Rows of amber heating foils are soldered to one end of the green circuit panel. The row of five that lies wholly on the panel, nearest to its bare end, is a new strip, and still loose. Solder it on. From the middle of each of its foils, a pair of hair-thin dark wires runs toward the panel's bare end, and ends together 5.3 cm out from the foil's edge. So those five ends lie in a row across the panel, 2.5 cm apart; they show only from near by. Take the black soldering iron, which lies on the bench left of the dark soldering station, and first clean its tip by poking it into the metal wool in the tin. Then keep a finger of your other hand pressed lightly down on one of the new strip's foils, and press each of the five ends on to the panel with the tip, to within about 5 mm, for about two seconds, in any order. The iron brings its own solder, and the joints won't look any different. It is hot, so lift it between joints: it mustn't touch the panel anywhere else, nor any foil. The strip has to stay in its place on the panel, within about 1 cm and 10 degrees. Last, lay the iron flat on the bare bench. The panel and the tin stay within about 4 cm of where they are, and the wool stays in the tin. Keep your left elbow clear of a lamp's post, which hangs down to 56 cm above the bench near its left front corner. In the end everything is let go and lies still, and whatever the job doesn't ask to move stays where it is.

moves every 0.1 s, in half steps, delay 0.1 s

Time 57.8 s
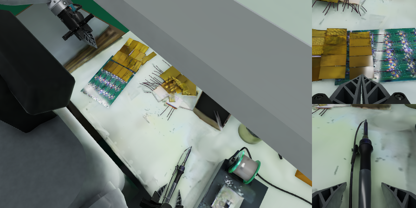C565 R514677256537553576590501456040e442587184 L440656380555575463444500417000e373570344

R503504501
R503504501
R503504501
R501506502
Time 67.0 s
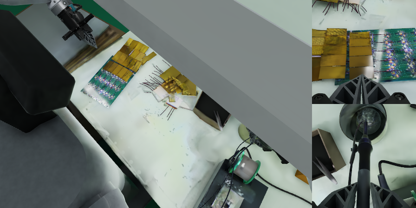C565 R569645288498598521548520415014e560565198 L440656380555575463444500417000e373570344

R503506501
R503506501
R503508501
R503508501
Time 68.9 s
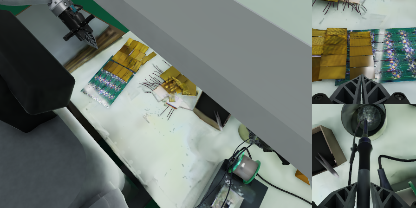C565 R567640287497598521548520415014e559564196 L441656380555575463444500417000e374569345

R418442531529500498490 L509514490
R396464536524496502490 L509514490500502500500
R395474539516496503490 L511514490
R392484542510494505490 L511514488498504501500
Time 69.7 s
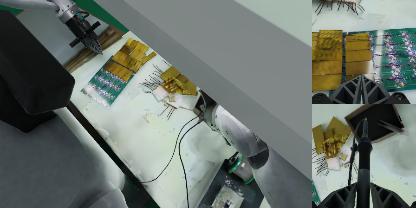C565 R530628301492591540548538421014e561563202 L445662376554574461442500419000e377568349

R384502543499488509490 L511514490
R384504545496488508490e519524622 L509516489500502500500
R382506543494488508490e509538630 L509516489
R379510542494490513490 L507516491500504500500
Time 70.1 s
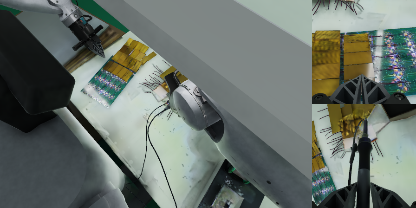C565 R509629309486592537549539423014e565564223 L447665375554574461441500419000e379567351

R381510541493488511490 L507516491e524486521
R384510543491488511490 L504520494e526484521
R384512543489488512490e460564622 L502518499
R384516545488488513490e446578614 L501518502
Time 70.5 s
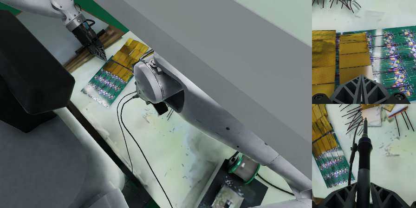C565 R487632318477592531551538423014e562570248 L449668373554574460439500420000e383565354

R377518541486490515490 L497520499
R389520539484490514490 L498520501
R400522535484488514490e428560578 L497518499
R421522529483490512490e434568555 L497516499e529490517
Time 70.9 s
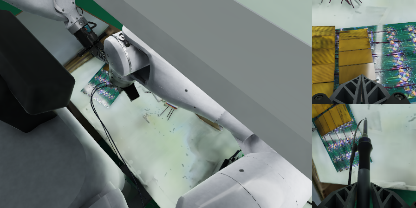C565 R467636326468593519553534423014e551581267 L449671373554574460439501421000e387564356

R431520520481492513490 L498512501e529490517
R456514513486494509490 L497508503
R475508509494496506490e469540509 L499504503
R491502503e482534498
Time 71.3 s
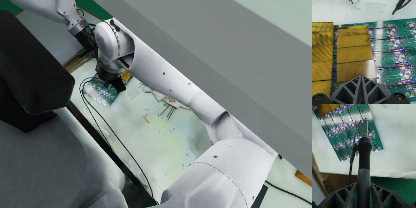C565 R456640330462592507555529422014e542590275 L449673373553574459439500421000e391563359

R489498500
R496496499
R498496501
R498494501
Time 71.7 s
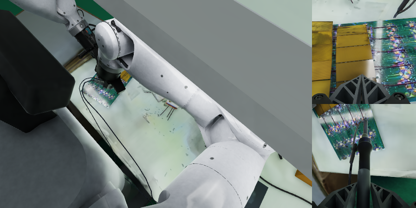C565 R455641330460592506555529422014e540593274 L449674373553574459439500421000e391563359

R498496501
hold
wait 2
L500502500
L500504500
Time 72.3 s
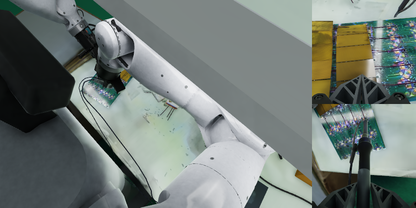C565 R455640330460591507555530422014e540593274 L449674373553574460439500420000e392563359

L500506500
L501504502e518494511
L503502501e520492510
L498504501
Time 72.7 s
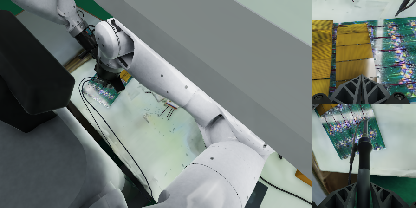C565 R455640330460591507555530422014e540593274 L449675373554574460440500420000e393562360

L500504500
L500504500
L500504500
hold
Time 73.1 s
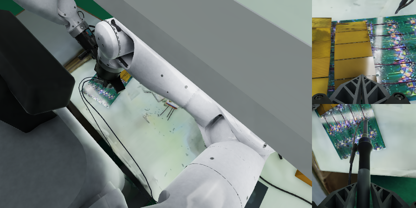C565 R455640330460591507555530422014e540593274 L449675373553574459439500420000e395562361

L503504501e517496507
L500500500
L500500500500500500500
hold
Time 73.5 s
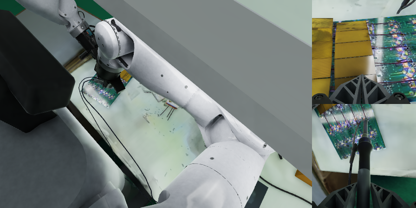C565 R455640330460591507555530422014e540593274 L449676373554574460440501420000e397561361

hold
hold
L502502499
hold
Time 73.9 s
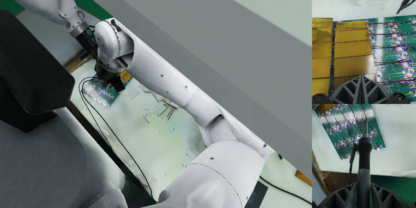C565 R455640330460591507555530422014e540593275 L449676373554574460440501420000e397561361

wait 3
R498508501
R494514500
R494516500
R496514499498500501490e486528496
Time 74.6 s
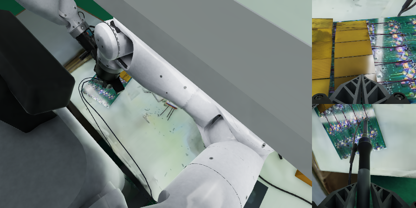C565 R454641330460591507555530422014e539594274 L450676373554574460440501420000e397562361

R498510501e488524496
R495504498
hold
hold
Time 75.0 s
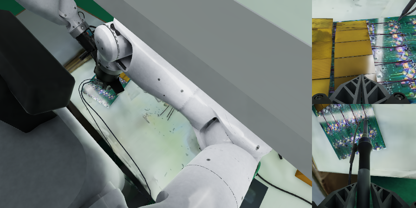C565 R454643330460591506555530422014e538597274 L450676373554574460440501420000e397562361

hold
R501502502
hold
R501502502
R501504502
R501504502
hold
R500504500e495512498
R499504498e494514496
hold
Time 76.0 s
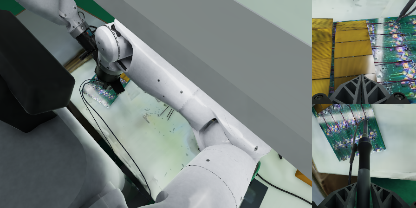C565 R454644330460591506555529422014e537598274 L450676373554574460440501420000e397562361

R500500500
hold
R500502500
hold
R500504500
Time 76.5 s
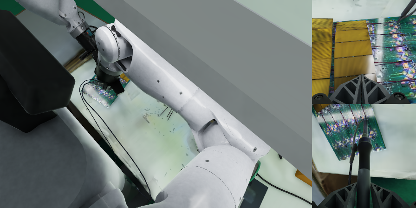C565 R454644330460591506555530422014e537599273 L450676373554574460440501420000e397562361

hold
hold
R500504500
R500504500
R500504500
R500500500
hold
hold
hold
R500502500
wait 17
R500492500
R500484500
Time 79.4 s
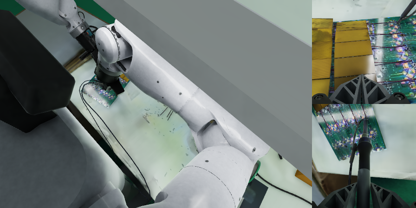C565 R454644330459591506555530422014e537599273 L450676373554574460440501420000e397562361

R491480505
R481478513501496502490
R474488517
R475496519501496502490
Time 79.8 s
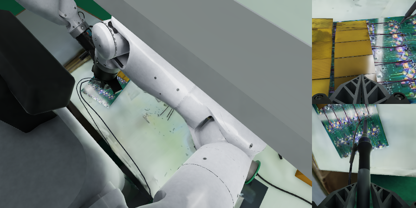C565 R452643331459591505555529422014e535598275 L450676373554574460440501420000e397562361

R483502512
R489504506
R496504501
hold
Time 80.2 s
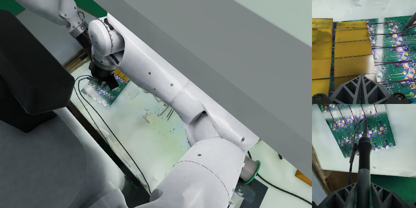C565 R449644333459591504556529423014e533598277 L450676373554574460440501420000e397562361

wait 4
R500500500
R503502501
R503504501
R503504501
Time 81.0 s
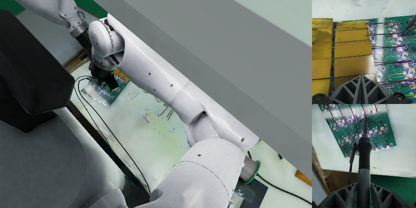C565 R449644333459591504557530423014e533599277 L450676373554574460440501420000e397562361

hold
R500504500
hold
R500504500
R502504499
R500500500
hold
hold
hold
R500502500
R500504500
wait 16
R502492499
R502484499
R494480506
R483478512503496501490
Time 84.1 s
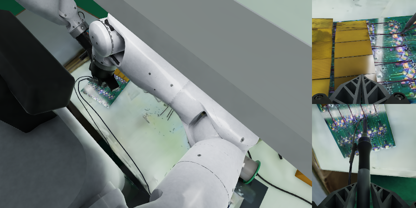C565 R449644333459591504556529423014e532599278 L450676373554574460440501420000e397562361

R476486517503494501490
R474494517
R482500510
R489504504
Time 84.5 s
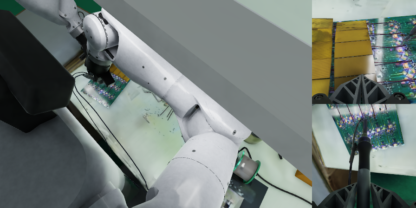C565 R446643336458591503558529424014e529598280 L450676373554574460440501420000e397562361

R496502501
R496500501
hold
hold
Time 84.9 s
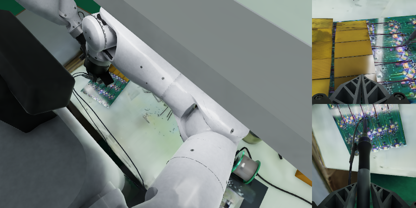C565 R445644336459591504558529424014e529598281 L450676373554574460440501420000e397562361

R497496499
R497496499
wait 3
R500500500
R499504498
R499504498
R501504497
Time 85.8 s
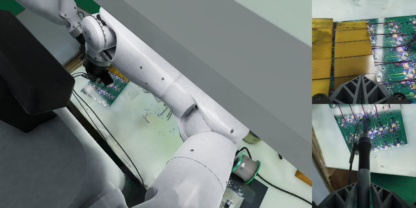C565 R445644336458591504558530424014e529598280 L450676373554574460440501420000e397562361

R501504497
R502504499
R500504500
R500504500
R500504500
R500504500
hold
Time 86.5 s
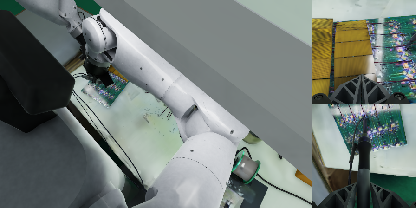C565 R444644336458591504558530424014e528598280 L450676373554574460440501420000e397562361

R500504500
R500500500
hold
hold
hold
R500502500
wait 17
R500494500
R500486500
R491480505500498500490
R483476512501496502490
R474484517503494503490
R474494517503494503490
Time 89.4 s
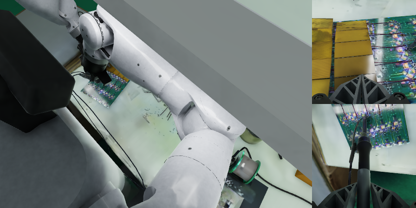C565 R443643337458591502559529425014e527597282 L450676373554574460440501420000e397562361

R481500511
R489502506
R494502502
R496500501
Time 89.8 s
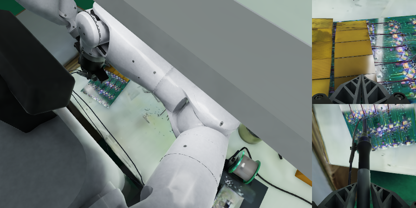C565 R440644338457590502560530426014e524597283 L450676373554574460440501420000e397562361

R496498501
R496496501e493508498
R496494501e493508498
R494492500
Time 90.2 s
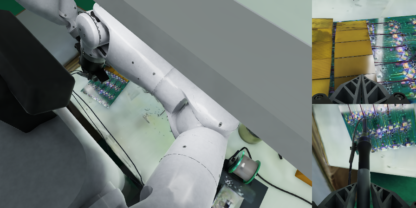C565 R440644339458591503561530426014e524598283 L450676373554574460440501420000e397562361

R496492499
R498494501
R499496503
hold
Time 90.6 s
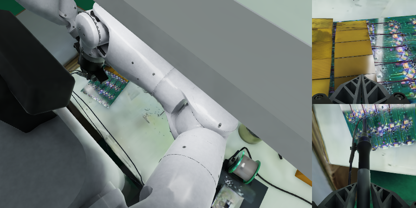C565 R440644338457590502561531427014e524599283 L450676373554574460440501420000e397562361

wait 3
R499502498
R501504496
R501504496
R501504497
R501504497
R501504497
R499504498
